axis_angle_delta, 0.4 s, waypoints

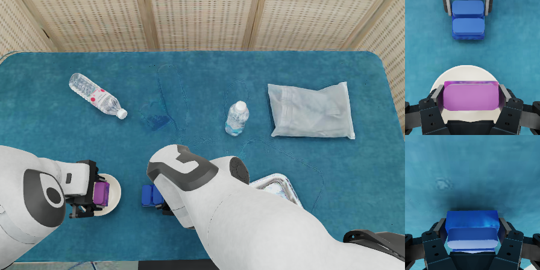R 354 156 26, -7 61 -79, -99 -12 0, 57. L 328 305 110, 4 -29 -96, -99 -12 -1, 58. Camera 227 30 877, 36 2 -93, 9 -100 1

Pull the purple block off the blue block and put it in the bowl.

right position: 0.1 0.0 -0.1; rotation: -0.62 0.69 0.37 0.1; gripper: 1.7
left position: 0.5 2.1 -1.0; rotation: 0.77 0.44 -0.46 1.1; gripper: 1.8
